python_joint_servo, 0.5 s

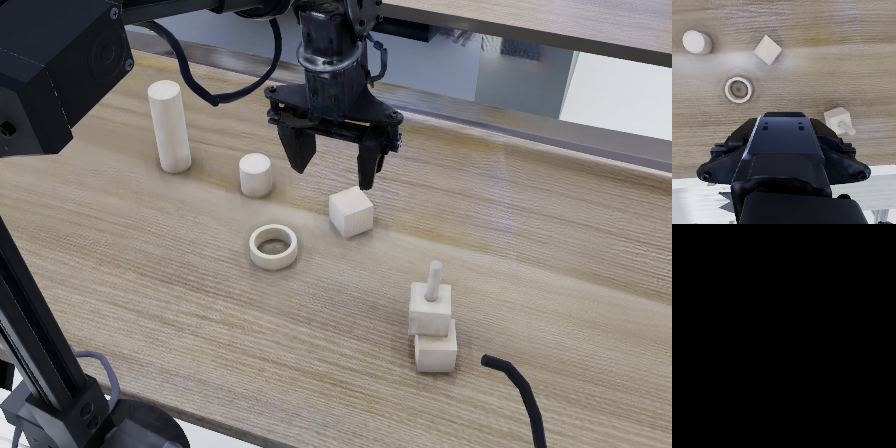R joints -10 -6 27 -2 66 -6, 261 -51 145, 4 -5 -100, -7 -100 5, 47. Camera -193 -205 567, 66 23 -71, 32 -95 0
arm.servo_j([-0.170, -0.104, 0.472, -0.030, 1.144, -0.105])
arm.gripper.move(0.047)

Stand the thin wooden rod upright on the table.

arm.servo_j([-0.439, -0.074, 0.487, 0.012, 1.112, -0.416])
arm.gripper.move(0.046)
